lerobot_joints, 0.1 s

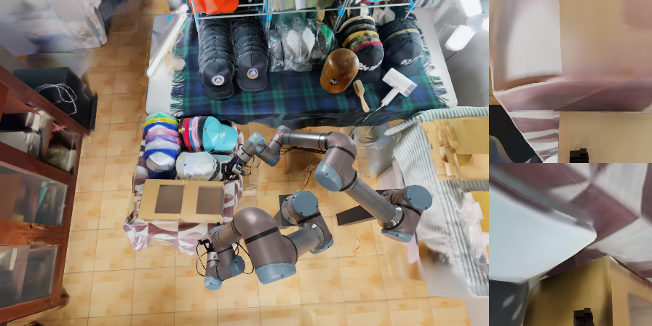R joints 145 -24 68 -157 -34 -62, 180 625 56, -56 66 -51, -76 -65 0, 0. L joints 199 -54 122 -126 -143 128, -51 652 49, 86 -4 -50, 4 100 -1, 0. Camera -180 516 1456, 31 -1 -95, -5 -100 0
{"right_j1.pos": 144.9, "right_j2.pos": -23.7, "right_j3.pos": 68.0, "right_j4.pos": -157.0, "right_j5.pos": -33.8, "right_j6.pos": -62.3, "right_grip.pos": 0, "left_j1.pos": 198.5, "left_j2.pos": -54.4, "left_j3.pos": 122.1, "left_j4.pos": -126.3, "left_j5.pos": -143.4, "left_j6.pos": 127.8, "left_grip.pos": 0}

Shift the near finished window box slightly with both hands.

{"right_j1.pos": 145.1, "right_j2.pos": -23.4, "right_j3.pos": 67.7, "right_j4.pos": -157.5, "right_j5.pos": -33.9, "right_j6.pos": -61.9, "right_grip.pos": 0, "left_j1.pos": 198.5, "left_j2.pos": -54.4, "left_j3.pos": 122.1, "left_j4.pos": -126.3, "left_j5.pos": -143.4, "left_j6.pos": 127.8, "left_grip.pos": 0}
